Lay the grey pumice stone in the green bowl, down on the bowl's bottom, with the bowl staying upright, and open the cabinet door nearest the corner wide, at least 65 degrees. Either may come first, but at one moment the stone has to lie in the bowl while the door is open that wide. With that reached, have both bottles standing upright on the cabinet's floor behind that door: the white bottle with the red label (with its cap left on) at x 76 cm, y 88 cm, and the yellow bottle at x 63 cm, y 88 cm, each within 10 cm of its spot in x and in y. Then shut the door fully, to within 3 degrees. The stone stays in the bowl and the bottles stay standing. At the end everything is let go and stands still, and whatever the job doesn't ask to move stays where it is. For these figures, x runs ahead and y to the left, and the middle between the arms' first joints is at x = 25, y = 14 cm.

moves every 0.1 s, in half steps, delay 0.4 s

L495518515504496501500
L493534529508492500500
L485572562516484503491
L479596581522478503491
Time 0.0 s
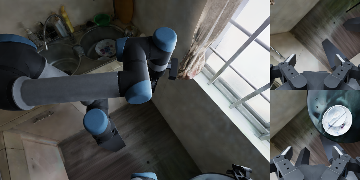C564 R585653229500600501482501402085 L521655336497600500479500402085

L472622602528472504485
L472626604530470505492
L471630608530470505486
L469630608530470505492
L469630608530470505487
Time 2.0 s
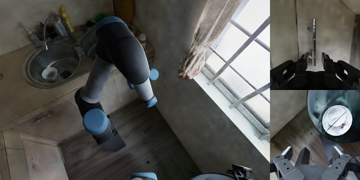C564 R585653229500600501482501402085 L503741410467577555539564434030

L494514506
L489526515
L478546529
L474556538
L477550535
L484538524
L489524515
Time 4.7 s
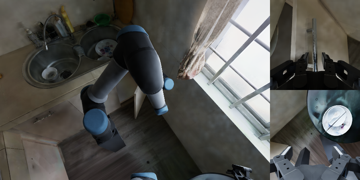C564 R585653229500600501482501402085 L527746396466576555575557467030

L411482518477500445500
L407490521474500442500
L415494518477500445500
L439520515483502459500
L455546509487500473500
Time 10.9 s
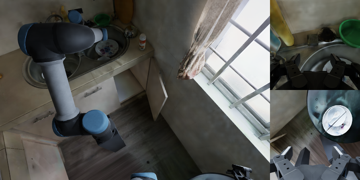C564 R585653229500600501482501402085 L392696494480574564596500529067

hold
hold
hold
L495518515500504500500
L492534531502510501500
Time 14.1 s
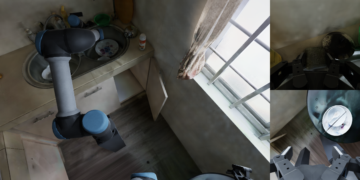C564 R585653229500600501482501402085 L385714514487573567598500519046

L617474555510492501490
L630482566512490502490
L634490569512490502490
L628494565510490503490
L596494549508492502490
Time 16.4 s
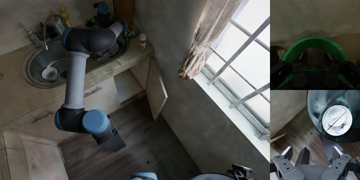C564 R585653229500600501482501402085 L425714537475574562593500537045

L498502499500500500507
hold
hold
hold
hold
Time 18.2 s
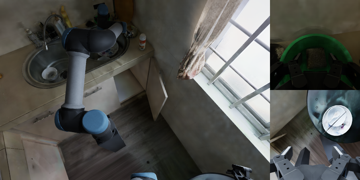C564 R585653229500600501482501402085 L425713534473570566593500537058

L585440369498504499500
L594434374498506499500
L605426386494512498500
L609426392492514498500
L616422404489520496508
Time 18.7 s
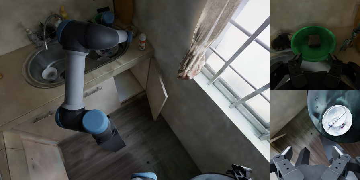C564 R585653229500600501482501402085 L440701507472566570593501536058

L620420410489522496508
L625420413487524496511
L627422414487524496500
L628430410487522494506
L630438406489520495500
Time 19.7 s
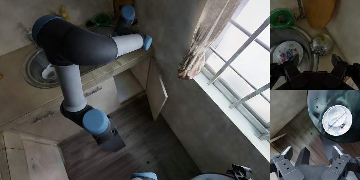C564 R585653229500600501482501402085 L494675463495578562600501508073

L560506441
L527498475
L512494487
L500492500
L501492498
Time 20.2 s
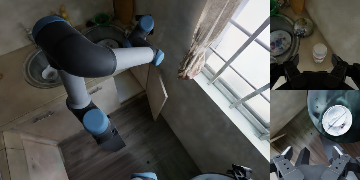C564 R585653229500600501482501402085 L514678445496579561600501506073

L500492500
L500492500
L502494501
L502496501
hold
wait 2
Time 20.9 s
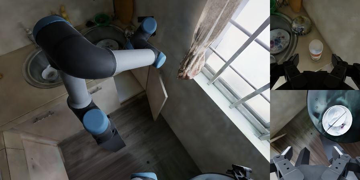C564 R585653229500600501482501402085 L515678444496579561600500506073

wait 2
L499514510
L500530521
L500554540500502500500
L500568548
L499568550
L497562543
L498548535
L497544529
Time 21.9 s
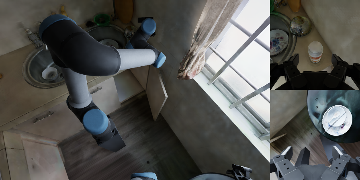C564 R585653229500600501482501402085 L515685450497578562600500505073

L500526515498502499460
L500516506498502499460
L500506500498500499460
L498506499500500500460
L498506499500500500460
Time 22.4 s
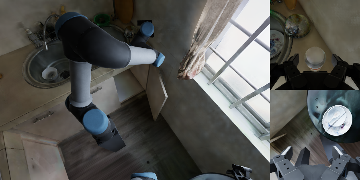C564 R585653229500600501482501402085 L515694457497579562600500505063

L498506499499500502460
L498506499497500501460
L498506499
L498506499
L499506497
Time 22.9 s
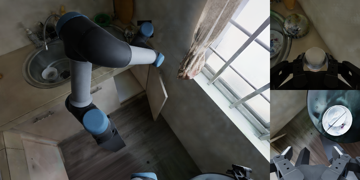C564 R585653229500600501482501402085 L515694458497578562600500505044

L499506497
L499506497
L498506499
L499506497
L499506497
L499506497
L499506497
L499506497
L499506497
L499506497
L499506497
L499506497
L499506497
L499506497
L499486496
L499468496
L499460470500496500490
L499464449503494499490
L497474403503488499490
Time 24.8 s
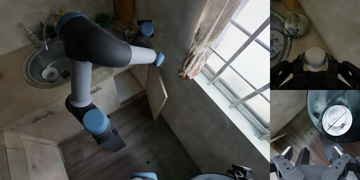C564 R585653229500600501482501402085 L514694458497579562600500504044

L493482374501486498490
L493496347500482500490
L491504346503482499490
L493536368503484499490
L491562393503484499490
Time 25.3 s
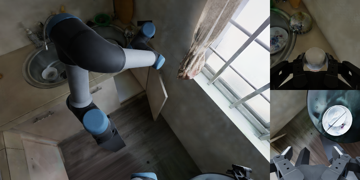C564 R585653229500600501482501402085 L513688442493579561599500511044

L494608433500488500490
L492632458501488498490
L492654485501492498490
L493658496501492498490
L494660505502494501490
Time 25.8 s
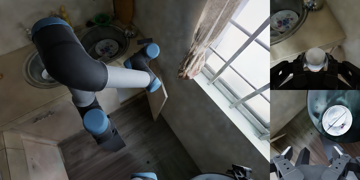C564 R585653229500600501482501402085 L511703414485579560597501524044

L494660506502494501490
L492660506502494501490
L492662506500492500490
L492660506500492500490
L494660506500492500490
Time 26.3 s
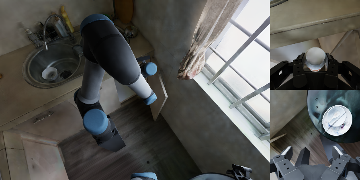C564 R585653229500600501482501402085 L510735413482579559596500529044

L494660506501494498490
L494660506501494498490
L490658512501494498490
L490660513502494501490
L487658523502494501490
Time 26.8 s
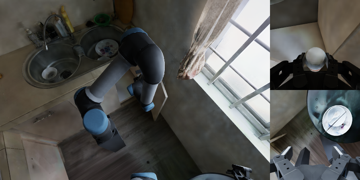C564 R585653229500600501482501402085 L508776414479579558594500535044

L485658527500494500490
L482654538
L481654542501496498490
L479652554
L475648559
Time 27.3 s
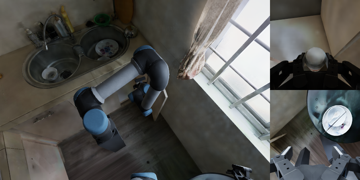C564 R585653229500600501482501402085 L506809418476579557592500538044

L472642569
L469638574
L469638578
L467638580
L471626575
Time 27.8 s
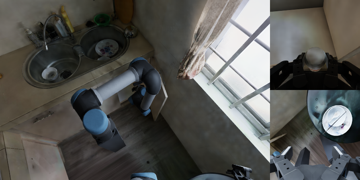C564 R585653229500600501482501402085 L501843430476579557592500540044

L472614569
L477592554
L481578547
L485560533
L489552528
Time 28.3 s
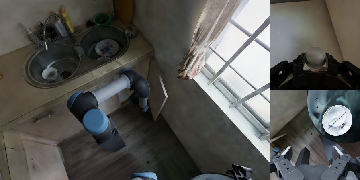C564 R585653229500600501482501402085 L494873447476579557592500540044

L492538519
L494530513
L496520505
L499514502
L499510502
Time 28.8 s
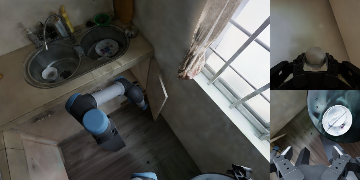C564 R585653229500600501482501402085 L491888455475579556592500540044

L499510502
L501510503
L502510501
L502506501
hold
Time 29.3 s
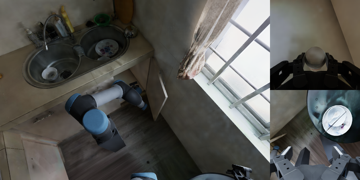C564 R585653229500600501482501402085 L490891455475579556592500540044

hold
hold
L502498501500498500534
L502498501500498500534
L500498500500498500534
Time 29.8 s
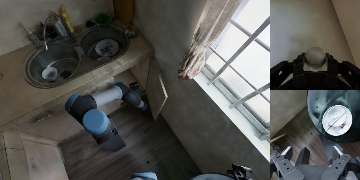C564 R585653229500600501482501402085 L490893455475579556592500540044

L501498503500500500525
L501498503500500500513
L501498503
hold
hold
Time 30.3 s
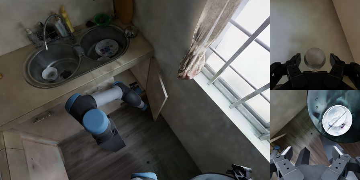C564 R585653229500600501482501402085 L490893455475579556591500541077

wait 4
L505484489
L511468478
L518442462
L522430457
L525404441
L527390433
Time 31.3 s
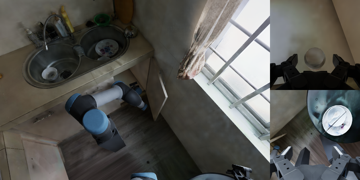C564 R585653229500600501482501402085 L491889452475579556591500541078

L528370423
L528366423
L526368424
L526374429
L520404443
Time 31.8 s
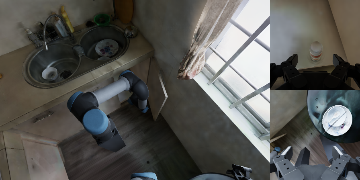C564 R585653229500600501482501402085 L496866438475579556591500541078

L514430460
L508468481
L504486493
hold
hold
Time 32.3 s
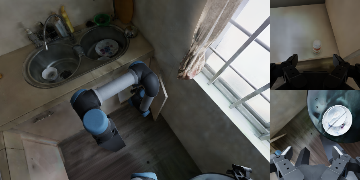C564 R585653229500600501482501402085 L500844425475579556591500541078

hold
L501478496
L501458490
L500408479502502501500
L502376473
L502346467502504501500
L504342468
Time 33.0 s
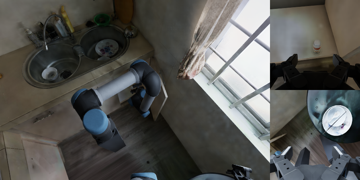C564 R585653229500600501482501402085 L501839423475579556591500541078

L502336465502504501500
L502336467
L500336466504504501500
L500338466
L499338470
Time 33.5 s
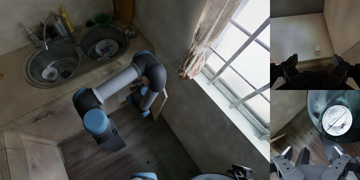C564 R585653229500600501482501402085 L501807417476578557592500539078

L498336474502502501500
L491336481
L490336486
L485336493502500501500
L484334497
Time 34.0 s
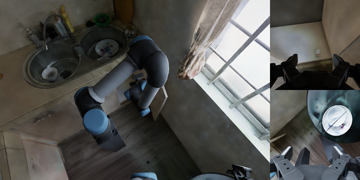C564 R585653229500600501482501402085 L501770410476577559593500537078

L480336502504498501500
L480336504
L472338510502496501500
L467338513502496501500
L450344526504494501500
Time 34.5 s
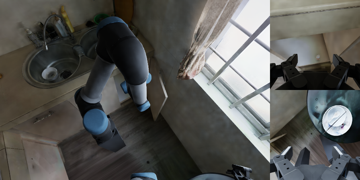C564 R585653229500600501482501402085 L497729408476576561593500537078

L439352533503492503500
L415368551505490504500
L404382560505488504500
L385408575507486504494
L378424583505484504494
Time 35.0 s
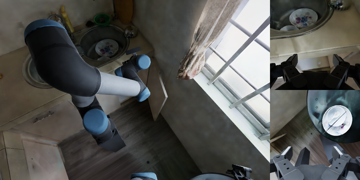C564 R585653229500600501482501402085 L489696412473574562592500540078

L369450591507484504492
L367462593507484504500
L364476594506484506495
L364478594505482506500
L365480596505482506495
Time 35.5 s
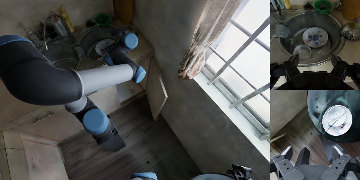C564 R585653229500600501482501402085 L464675429464570562587500550072

L366480594505482504500
L363480596507484504495
L364482594507484504500
L365484598505482506500
L369486599505482506500
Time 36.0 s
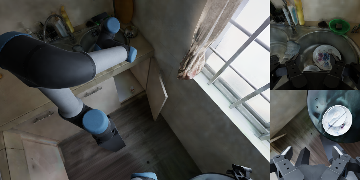C564 R585653229500600501482501402085 L430668452452565559578500562064

L371490604505480506500
L372492607505478504500
L380498611503476503500
L388504610501476503500
L416508587501482504500
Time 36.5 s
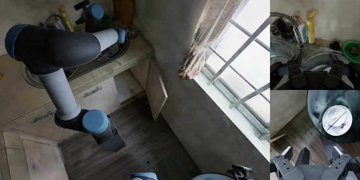C564 R585653229500600501482501402085 L403664472443560556570500572061

L439508563501486503500
L471508527
L486508512
L498508499
L497506501
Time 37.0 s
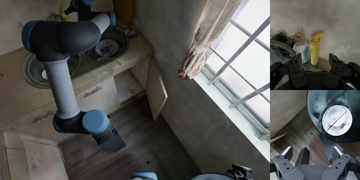C564 R585653229500600501482501402085 L380663494433557547557499582061

L498506499
L498506499
L500506500
L500504500
hold
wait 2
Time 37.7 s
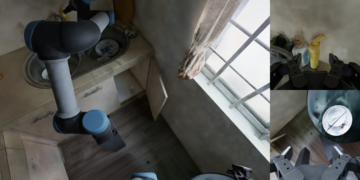C564 R585653229500600501482501402085 L379664495432557546556499583061

L491510510499492497500
L480518517497484495500
L465532533495470490500
L457538539493464487500
L451542543495462488500
L453542538497468491500
L451542529497480495500
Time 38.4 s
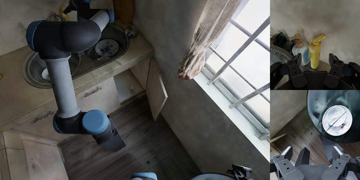C564 R585653229500600501482501402085 L376667497430560539549500587061

L452542521499492497500
L458538514
L467532511
L483516507500500500460
L492506504500500500460
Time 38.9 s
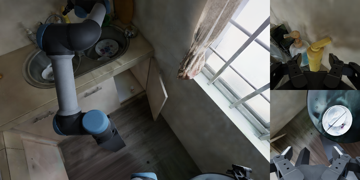C564 R585653229500600501482501402085 L364677505428566522529500596061

L499500502500500500460
L499500502500500500460
L500500500500500500460
L500500500500500500460
hold
